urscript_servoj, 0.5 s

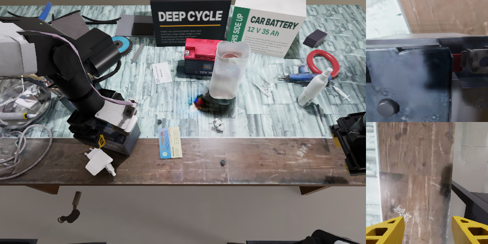R joints -18 76 51 -60 14 69, 200 -434 95, 0 -25 -97, -100 -4 1, 43. L joints -36 113 83 -61 9 73, 281 95 56, -10 -12 -99, -95 32 5, 71. Camera 45 -92 511, 49 1 -87, 1 -100 -1
servoj([-0.3123, 1.3265, 0.8844, -1.0527, 0.2453, 1.2082]) # right
rq_move(138) # right
servoj([-0.6297, 1.9718, 1.4508, -1.0576, 0.1647, 1.2663]) # left
rq_move(63) # left

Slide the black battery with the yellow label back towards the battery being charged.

rq_move(136) # right
servoj([-0.6236, 2.0412, 1.5597, -1.0754, 0.1742, 1.3281]) # left
rq_move(93) # left
